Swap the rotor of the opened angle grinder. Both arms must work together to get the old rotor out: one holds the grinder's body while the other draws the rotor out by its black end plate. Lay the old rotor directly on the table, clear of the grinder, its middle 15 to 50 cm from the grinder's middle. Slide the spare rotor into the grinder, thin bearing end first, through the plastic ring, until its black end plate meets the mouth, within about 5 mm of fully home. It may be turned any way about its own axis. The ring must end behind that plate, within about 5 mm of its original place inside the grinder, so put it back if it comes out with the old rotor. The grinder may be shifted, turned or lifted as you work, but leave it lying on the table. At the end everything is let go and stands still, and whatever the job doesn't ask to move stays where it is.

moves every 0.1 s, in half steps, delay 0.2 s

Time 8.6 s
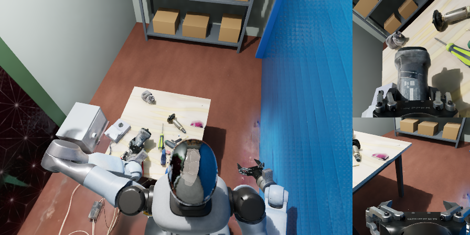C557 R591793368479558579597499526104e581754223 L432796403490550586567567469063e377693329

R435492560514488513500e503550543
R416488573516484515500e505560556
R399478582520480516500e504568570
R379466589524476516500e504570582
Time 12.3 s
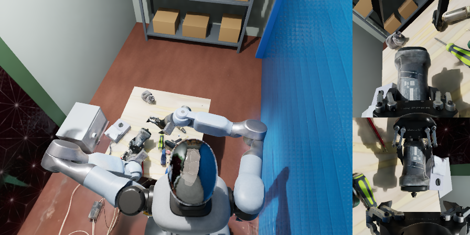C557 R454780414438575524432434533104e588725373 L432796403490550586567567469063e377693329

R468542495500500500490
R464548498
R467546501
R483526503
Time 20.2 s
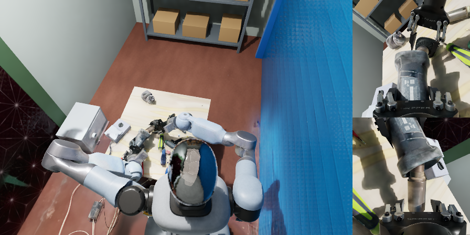C557 R448805427427565521459434563056e581745367 L432796402490550586567567469063e378693330

R504504503500500500460
R504504503500500500460e501492504
R504502503500500500467e501490504
R504504503500500498467
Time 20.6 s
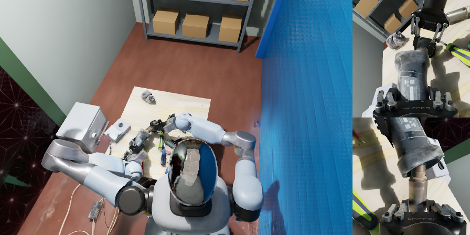C557 R447806427426564521460434563035e581745367 L432796403490550586567567469063e378693330

R504502503500502498466
R504502503
R504502501
hold
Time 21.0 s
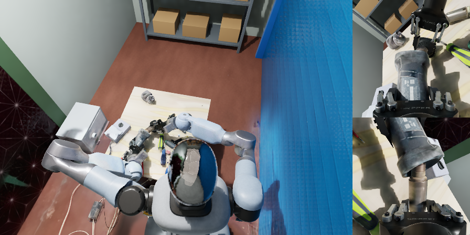C557 R447806427427565521460434563035e581744367 L432796403490550586567567469063e378693330

hold
hold
R503498505505500497490
R505494507509500495490
R506484513520502489490
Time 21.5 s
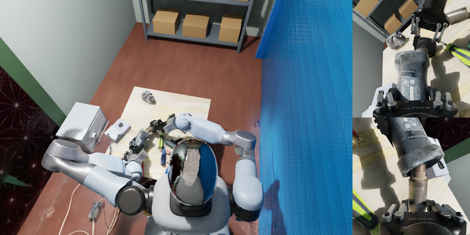C557 R448806427427565522459433563035e581744368 L432796403490550586567567469063e378693330

R506474515529502487490
R502460514533498485490
R501454518535498486490
R505450527535500486490
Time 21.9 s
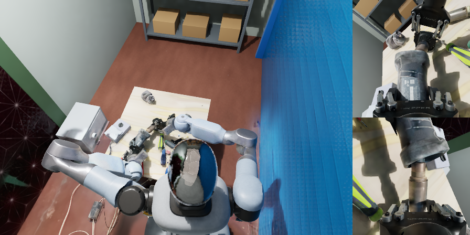C557 R451806431434568533454429554035e582741369 L432797402490550586567567469063e378693330

R505448531535500486490
R503454529528498489490
R501466520519498493490
R498472514515498496490
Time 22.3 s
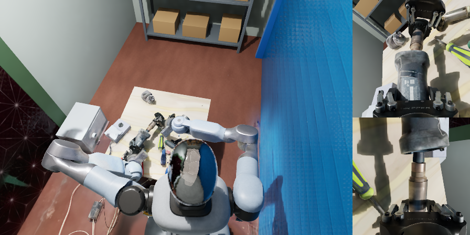C557 R455799437443566549445425537035e582735371 L432796403490550586567567469063e378693330

R496474511513498498490
R496474511511498498490
R494476511508498499490
R494478511508498499490
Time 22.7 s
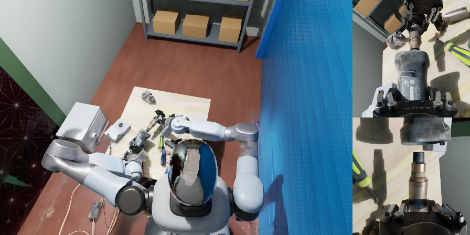C557 R457797440446564555442425531035e582732372 L432796403490550586567567469063e378693330

R494478511510500500490
R496476511510500500490
R491476507508498499490
R489478504506498501490e498506500
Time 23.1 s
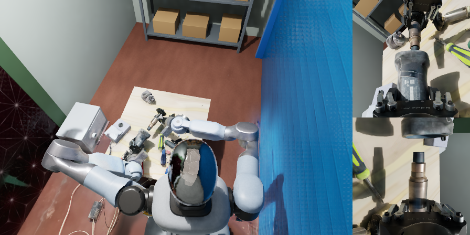C557 R458796442448563558440425528035e582731373 L432796403490550586567567469063e378693330

R489482502e498508498
R486486498
R488486498
R488484500
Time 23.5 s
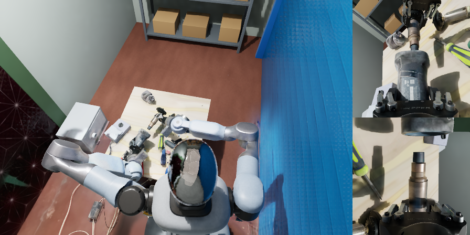C557 R458795443449562559439425526035e582731373 L432796403490550586567567469063e378693330

R488484500
R490488500
R492492499
R496494499
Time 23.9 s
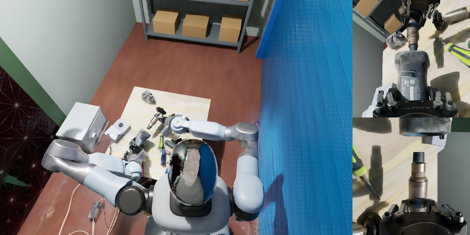C557 R458794443448562559440425526035e582731373 L432796403490550586567567469063e378693330

R498496500
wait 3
R513498496500498498490
R526498490498496498490
R552502481499494494490
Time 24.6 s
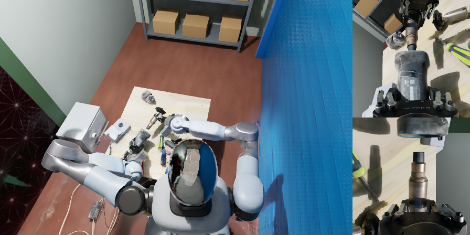C557 R457793442447561559440424525035e583731372 L432796403490550586567567469063e378693330

R566504473499492492490
R551504474499494494490
R549502474499494494490
R558502467497492491490
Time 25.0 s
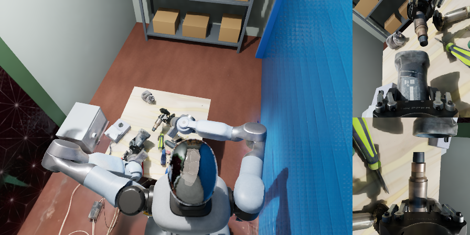C557 R466793439447563557436426522035e592728370 L432796403490550586567567469063e378693330

R566504473497492491490
R564504472499492492490
R566506469498492489490
R564506470498494489490
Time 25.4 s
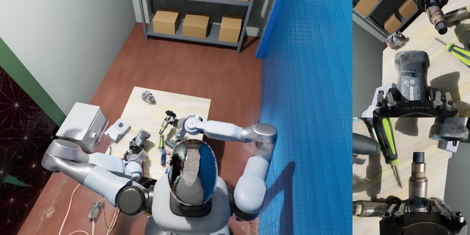C557 R477792434447566553432430519035e602724367 L432796403490550586567567469063e378693330

R562506470498494487490
R567510467496492485490
R564510472496494485490
R565512475497494483490
